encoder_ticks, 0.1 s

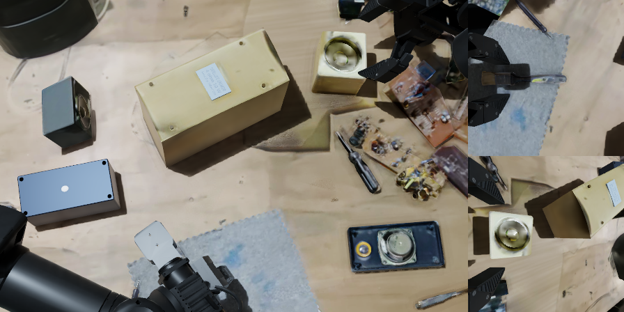R joints -64 -43 60 -52 -13 12 77, 605 -286 102, 10 49 -87, 98 -19 0, 108. L joints -79 33 -122 -146 157 -60 70, 208 51 29, -4 -3 -100, 48 -88 0, 56. Camera 154 6 1054, 28 -4 -96, -13 -99 0
1318,1560,2726,1454,1904,2185,2925,108,1144,2421,656,383,3830,1369,2839,56

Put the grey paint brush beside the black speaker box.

1321,1559,2728,1452,1905,2187,2924,108,1157,2419,642,399,3823,1373,2824,16
